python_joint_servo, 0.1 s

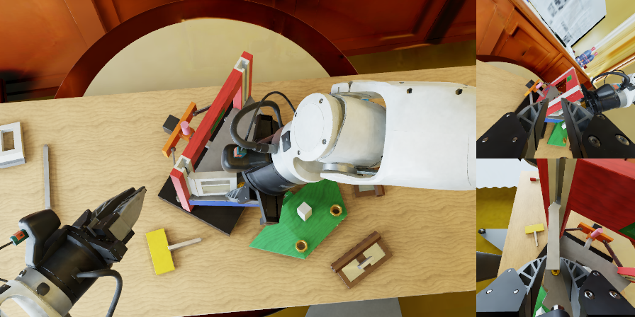R joints -26 -51 -19 -94 43 24 17, 333 -11 195, 4 50 -86, 100 -7 0, 22. L joints 54 -23 16 -102 -105 -37 -20, 315 126 261, 71 -65 -28, -28 -62 73, 21. Camera 110 14 1064, 29 -4 -96, -12 -99 0
right.servo_j([-0.459, -0.888, -0.324, -1.632, 0.759, 0.425, 0.298])
right.gripper.move(0.022)
left.servo_j([0.948, -0.402, 0.283, -1.784, -1.832, -0.642, -0.348])
left.gripper.move(0.021)

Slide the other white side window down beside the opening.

right.servo_j([-0.452, -0.877, -0.324, -1.646, 0.759, 0.428, 0.302])
left.servo_j([0.936, -0.398, 0.283, -1.774, -1.819, -0.625, -0.313])
left.gripper.move(0.030)
